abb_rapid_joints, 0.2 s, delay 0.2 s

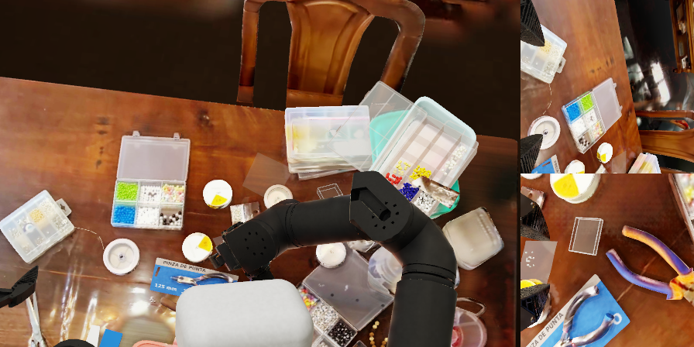R joints 87 -174 -51 -95 44 -17 41, 367 66 38, 21 18 -96, -64 77 0, 49. L joints 33 8 61 -139 1 45 -77, 265 449 221, 75 -30 -59, -36 -93 2, 92. Camera -29 -44 1565, 35 4 -93, 12 -99 0
T_ROB_R: MoveAbsJ [86.7,-174.1,-51.4,-94.9,43.7,-17.3,40.9], vmax, fine, tool0;
T_ROB_R: g_MoveTo 49.0;
T_ROB_L: MoveAbsJ [32.9,7.6,60.6,-139.0,0.8,44.9,-76.7], vmax, fine, tool0;
T_ROB_L: g_MoveTo 92.4;

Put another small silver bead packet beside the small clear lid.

T_ROB_R: MoveAbsJ [91.6,-172.8,-54.2,-92.1,47.8,-19.8,42.1], vmax, fine, tool0;
T_ROB_R: g_MoveTo 38.5;
